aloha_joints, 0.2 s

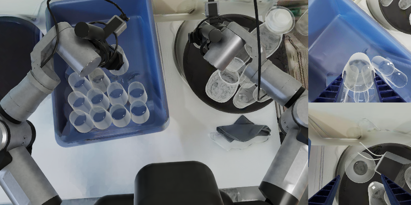R joints -84 -55 69 -79 -66 62 -42, 595 -198 154, 58 3 -82, 4 -100 -1, 80. L joints -85 55 -50 -85 85 84 83, 499 108 245, 29 -28 -91, -69 -73 0, 51. Camera 120 12 1269, 21 -1 -98, -7 -100 0
[-1.490, 0.966, -0.867, -1.488, 1.486, 1.471, 1.441, 0.50, -1.461, -0.960, 1.196, -1.380, -1.146, 1.075, -0.726, 0.78]

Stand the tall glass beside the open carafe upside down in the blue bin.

[-1.487, 0.968, -0.864, -1.489, 1.486, 1.469, 1.442, 0.10, -1.460, -0.959, 1.197, -1.375, -1.147, 1.075, -0.728, 0.77]
